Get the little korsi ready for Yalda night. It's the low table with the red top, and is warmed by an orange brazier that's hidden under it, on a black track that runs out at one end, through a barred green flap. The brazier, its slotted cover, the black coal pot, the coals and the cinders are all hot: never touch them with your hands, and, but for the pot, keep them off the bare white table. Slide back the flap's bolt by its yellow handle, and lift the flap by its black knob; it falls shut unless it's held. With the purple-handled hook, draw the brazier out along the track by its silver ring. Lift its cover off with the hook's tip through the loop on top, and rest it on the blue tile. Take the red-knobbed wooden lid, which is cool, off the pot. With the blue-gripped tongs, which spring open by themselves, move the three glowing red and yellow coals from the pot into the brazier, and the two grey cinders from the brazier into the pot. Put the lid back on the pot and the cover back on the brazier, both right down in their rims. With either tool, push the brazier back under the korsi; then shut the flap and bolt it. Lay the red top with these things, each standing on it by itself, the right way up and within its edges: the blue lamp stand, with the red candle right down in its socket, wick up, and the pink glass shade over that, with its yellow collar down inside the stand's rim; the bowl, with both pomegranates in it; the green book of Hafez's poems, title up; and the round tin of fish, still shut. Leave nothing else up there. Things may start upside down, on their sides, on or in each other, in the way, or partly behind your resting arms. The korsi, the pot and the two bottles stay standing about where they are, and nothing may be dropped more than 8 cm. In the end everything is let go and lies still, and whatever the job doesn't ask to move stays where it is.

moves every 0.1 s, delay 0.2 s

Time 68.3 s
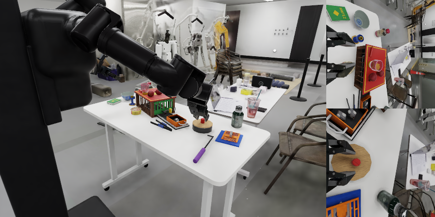C521 R554616513534577555585500448044e503534414 L422571585568557545555500416041e308497560

R503507506
R502502503500500500460
R500500501500500500460
R500499500500500500468
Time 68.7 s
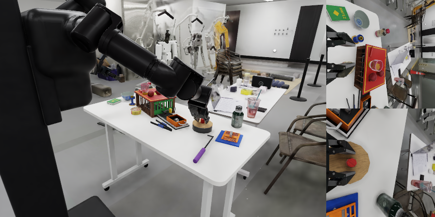C521 R555619515533577555585500448028e503536418 L422571585568557545555500416041e308497560

R500500500500500500478
R501500500500500500478
R500500500500500500478
R500496500
R500493500
R501486500
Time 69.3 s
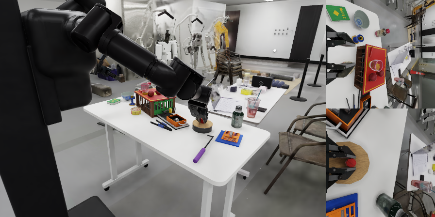C521 R555619515533577555585500448024e503536418 L422571585568557545555500416041e308497560

R503480500
R504481500
R503486500
R502493500
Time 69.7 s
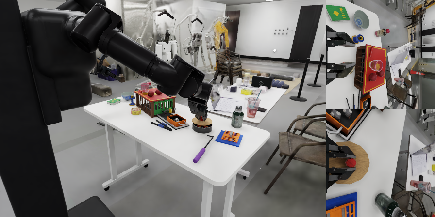C521 R555613515533577555586500448024e504534416 L422571585568557545555500416041e308497560

R502496500
R502498499
R502498499
R502498499
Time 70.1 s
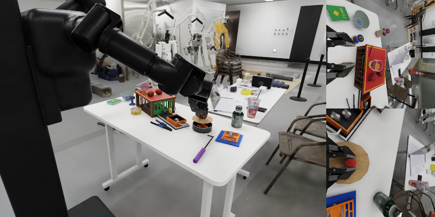C521 R555612515533577555585500448024e504533415 L422571585568557545555500416041e308497560

R502499500
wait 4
R495499495
R490500489
R482501479
R477502472
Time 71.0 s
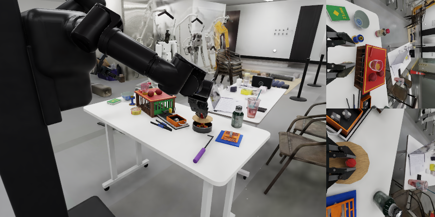C521 R552611513534577555585500448024e504532411 L422571585568557545555500416041e308497560

R479503474
R478503474
R476502473
R474503470
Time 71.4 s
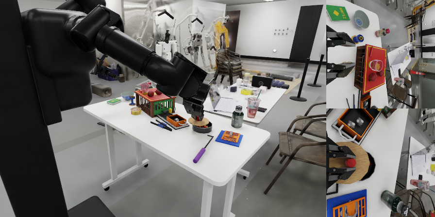C521 R545611505534576555585500448024e503530402 L422571585568557545555500416041e308497560

R482503478
R482507479
R478510476
R476513473
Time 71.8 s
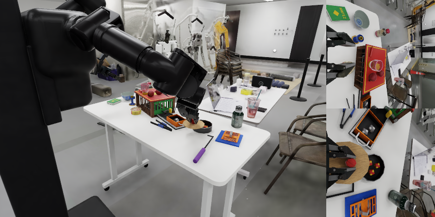C521 R536611495534576555585500448024e500527392 L422571585568557545555500416041e308497560

R481518479
R488520486e492507492
R490520488e492509495
R491516492
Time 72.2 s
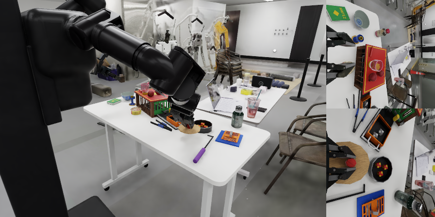C521 R531616489534576555585499448024e499526388 L422571585568557545555500416041e308497560

R494513495
R496511498
R496511499
R496510499
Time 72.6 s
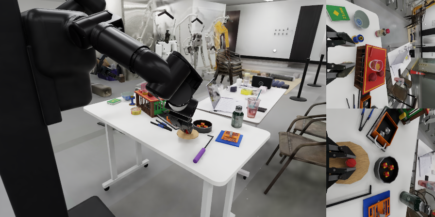C521 R529622487534577555585499448024e497529387 L422571585568557545555500416041e308497560

R496510499
R497507499
R497506499
R498506499
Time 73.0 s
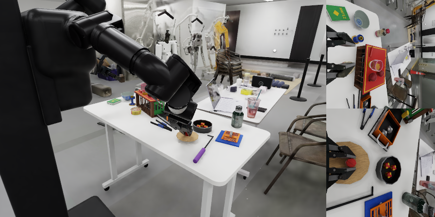C521 R529624487534577555585499448024e496531388 L422571585568557545555500416041e308497560

R497505499501500500515
R497503500501500500515
R497503499500500501514
R497503499499500501505
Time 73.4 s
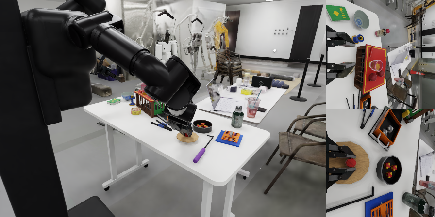C521 R529625487535576555585500448033e496531388 L422571585568557545555500416041e308497560

R497502499
R498501500
hold
hold
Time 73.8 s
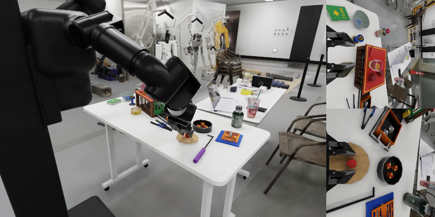C521 R528626486534577555585500448038e496531388 L422571585568557545555500416041e308497560

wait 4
R498497497
R497493494
R495487490500499500500
R493482487
R490482492501495499500
R487485497502491498500
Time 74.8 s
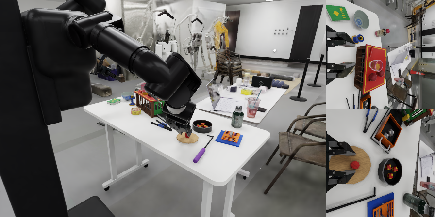C521 R525620484532576556586500449038e496527385 L422571585568557545555500416041e308497560

R484492507503487499500
R483498514502484499500
R484502521503482498500
R485502525504482498500
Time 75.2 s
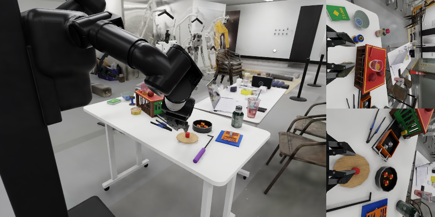C521 R519617486524574563594500465038e497525383 L422571585568557545555500416041e308497560

R484503524503482499500
R484503524503482499500
R485503525504482498505
R485503525504481498505
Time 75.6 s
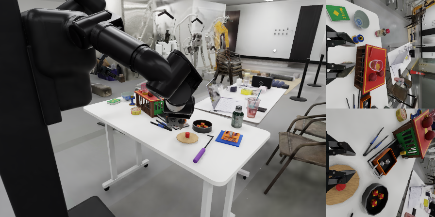C521 R512618496507570571600499491038e497529388 L422571585568557545555500416041e308497560

R484503525504481498505
R485502525504482498500
R491502515502490499500
R494501513502491499500
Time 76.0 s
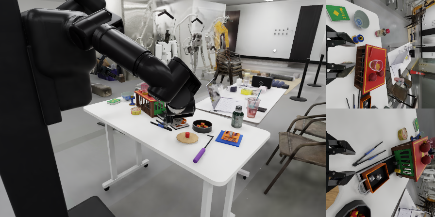C521 R505619506489566574598496519043e498534394 L422571585568557545555500416041e308497560

R491502514502488499500
R491502516502489499500
R496501509501494500500e497509508
R496501507501495500500e497508506
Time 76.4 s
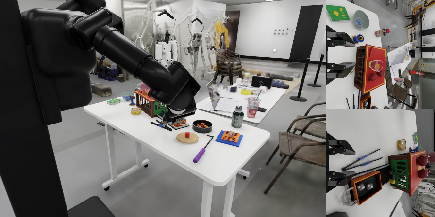C521 R502620512478565573594494534043e498537400 L422571585568557545555500416041e308497560

R496501507501495500500
R495501507501495500500
R497500506501495499500
R496501505501495499500
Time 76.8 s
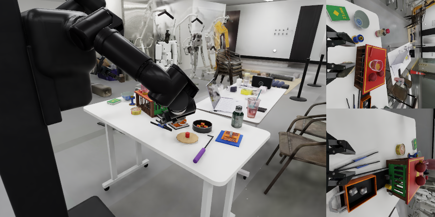C521 R500620515474564572592493539043e497540403 L422571585568557545555500416041e308497560

R496501506501495500500
R496501506501495500500
R498501504
hold
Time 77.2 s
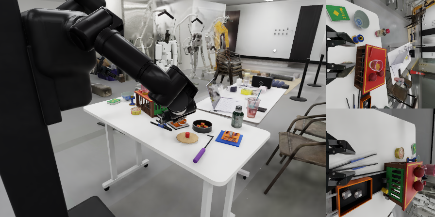C521 R498621517469563571589492546043e497541406 L422571585568557545555500416041e308497560

hold
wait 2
R499502502
R498504505
R495508511500498500500
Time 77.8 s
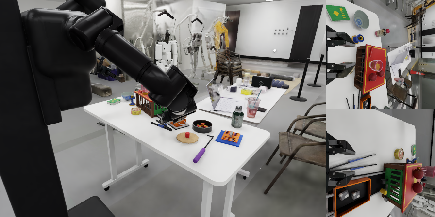C521 R498621518469563571588492546043e497542408 L422571585568557545555500416041e308497560

R494511515500497500500
R493512517
R494512516500498500500
R494510513
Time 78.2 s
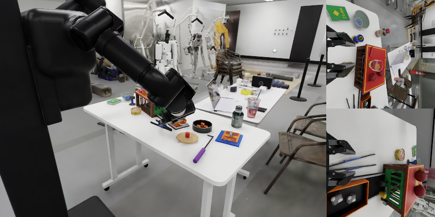C521 R496625523467563570587491549043e496544413 L422571585568557545555500416041e308497560

R496507510
R497505506
R498503504
R499502502500500500483
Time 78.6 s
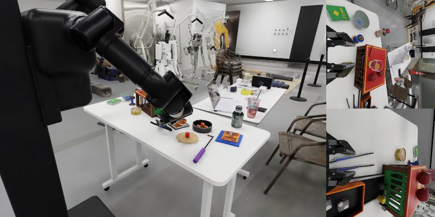C521 R494628527466563570586492550043e494547418 L422571585568557545555500416041e308497560

R500501501500500500483
R501500500500500500488
R501501499500500500495
hold
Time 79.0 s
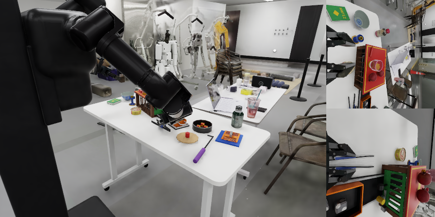C521 R494628528466563570586491550030e494548419 L422571585568557545555500416041e308497560

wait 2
R500501499500500500507
hold
R500497499
R500493500
R500486500
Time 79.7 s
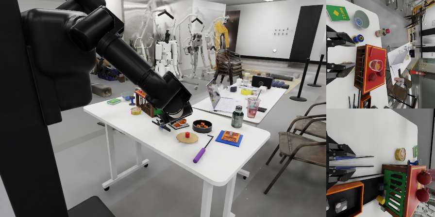C521 R494628527466563570586491550030e494547418 L422571585568557545555500416041e308497560

R501480501
R503481502
R503485502
R502491502
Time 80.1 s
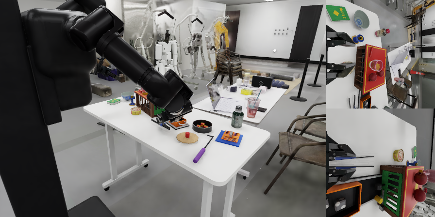C521 R494623527465563569586492550030e496545416 L422571585568557545555500416041e308497560

R502494502
R502497502
R502497502
R502497502
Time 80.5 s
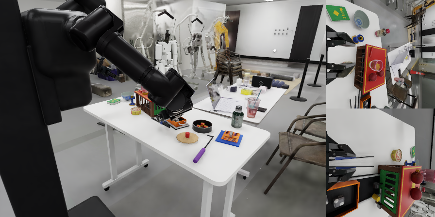C521 R494622527465563569586492550030e496544415 L422571585568557545555500416041e308497560

R502497502
R501498501
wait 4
R503496500498500498500
R506493499497499496500
R511485498495497493500
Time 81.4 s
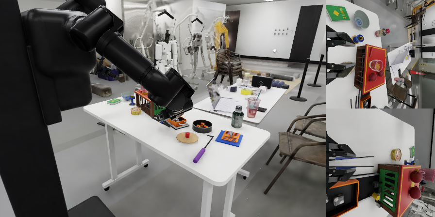C521 R495620527467564569586491550030e498543415 L422571585568557545555500416041e308497560

R515482496493496491500
R521474497491495488500
R524471496490494486500
R526467497490494485500
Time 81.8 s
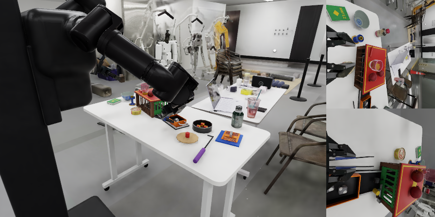C521 R502613525473576558581486556030e502536415 L422571585568557545555500416041e308497560

R526468496489494485500
R525472496489494485500
R525475497489494485500
R525481496489494485500
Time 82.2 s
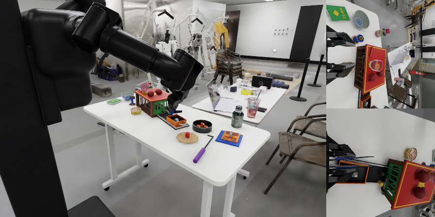C521 R513602522486589543573480565030e508527419 L422571585568557545555500416041e308497560

R525485497489493485500
R524489496489494485500
R525489496489494485500
R524490496488494485500
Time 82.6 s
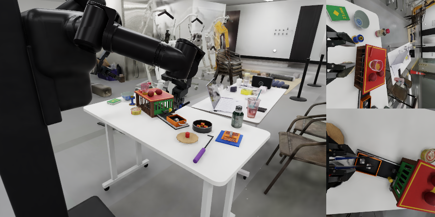C521 R522597520501596529563477574030e510521424 L422571585568557545555500416041e308497560

R526490496488495485500
R525491496489494485500e501491516
R526492495489494485500e500492515
R524498494488495486500
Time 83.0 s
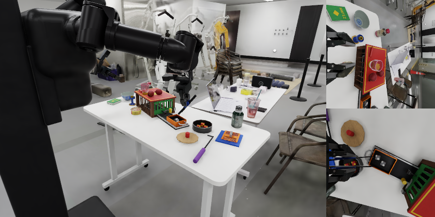C521 R534592518523597512550478584030e512515431 L422571585568557545555500416041e308497560

R525501495488495485500
R525505495488494485500
R525509494488494485500
R523510494489495487500
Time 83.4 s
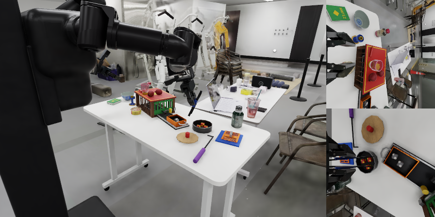C521 R543592516540592500541482590030e511513437 L422571585568557545555500416041e308497560

R519509495490496489500
R516506496492497491500
R508504498495498495500
R507504498496499496500
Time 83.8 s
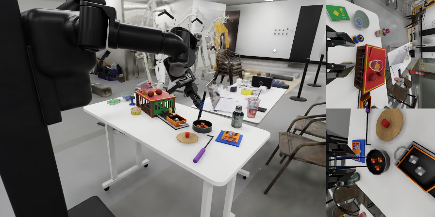C521 R551595514554584491532489594030e510513443 L422571585568557545555500416041e308497560

R508503499496499495500
R508504498496498495500
R506504498496498496500
R506503498497499496500
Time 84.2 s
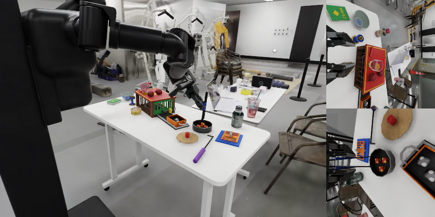C521 R555597513560579488530492595030e509514446 L422571585568557545555500416041e308497560

R506503499497499496500
R506503498497499496500
R503503498498499498500
R500502498
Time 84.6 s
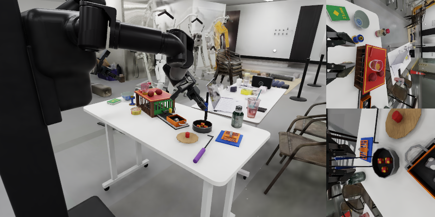C521 R557597513564576487528493596030e508514447 L422571585568557545555500416041e308497560

hold
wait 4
R499503507
R497504515
R493510524500498500500
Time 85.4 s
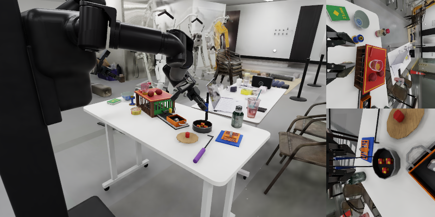C521 R557598514564576486528495596030e507516450 L422571585568557545555500416041e308497560

R493514528
R494520519
R496522510
R498521503
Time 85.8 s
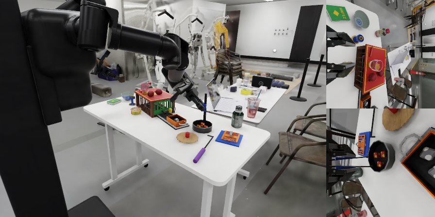C521 R556604522564575487526494596030e502520457 L422571585568557545555500416041e308497560

R497517502
R498511501
R498507501
R499503502501500500490
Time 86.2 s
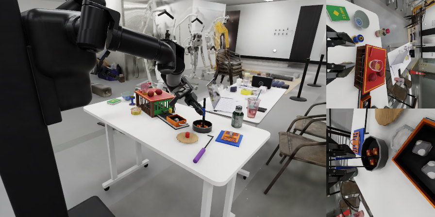C521 R555610522564575487526495596030e499523459 L422571585568557545555500416042e308497560

R498501502
R499500502500500500488
R499500502500499500491
R499500501500500500491
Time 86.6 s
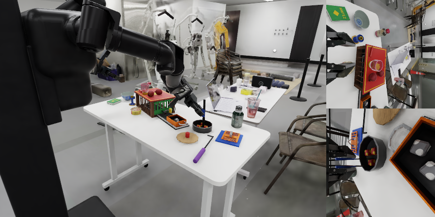C521 R555610522564575487526494596025e499524460 L422571585568557545555500416042e308497560

R499500501500500500491
R500496501
R500493501
R500485501
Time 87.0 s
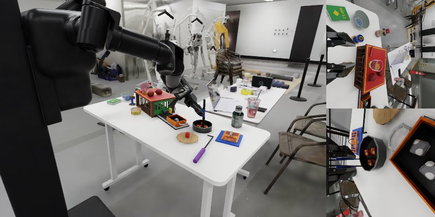C521 R555610522564576487526494596025e499523460 L422571585568557545555500416042e308497560

R502478499
R502475500
R503475500
R502481501e507493492
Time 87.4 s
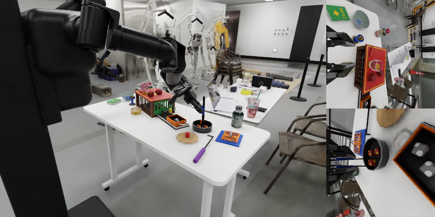C521 R554604522564576487526495596025e501520458 L422571585568557545555500416042e308497560

R502486500e505497493
R500495499
hold
hold
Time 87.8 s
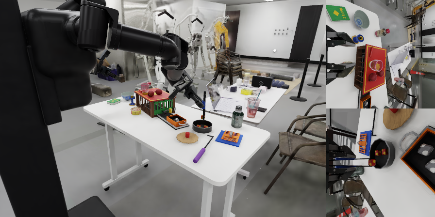C521 R555598522564575487526494596025e504518456 L422571585568557545555500416042e308497560

hold
R495498501500498500490
R489497503501495499490
R478497505501491499490
R470497506501487499490
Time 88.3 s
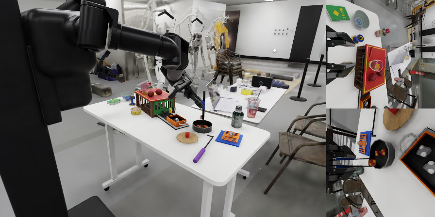C521 R553597523565575490523493597025e505517454 L422571585568557545555500416042e308497560

R465498507501485499490
R465499507501485500490
R471500505501488500490
R471500506501488500490
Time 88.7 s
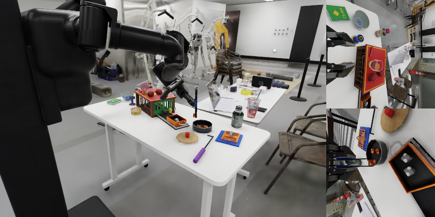C521 R538597527567574505501492600025e507515450 L422571585568557545555500416042e308497560

R468500507501486500490
R470500506501488500490
R471500505501488501490
R467500507502486501490
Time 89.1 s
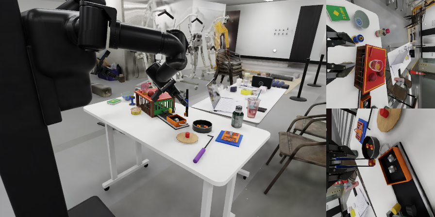C521 R528596529565574516486491599025e508515448 L422571585568557545555500416042e308497560

R471501506501488501490
R473505505501490502490
R472507506501489501490e499508497
R478514504501491501490e497512498
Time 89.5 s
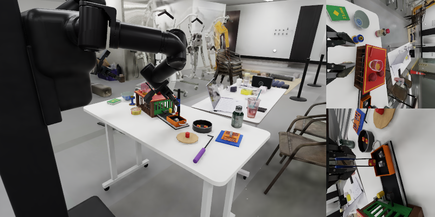C521 R516597532560575529470488595025e508515447 L422571585568557545555500416042e308497560

R486521500500495502490
R495520500
R497519500
R499515500
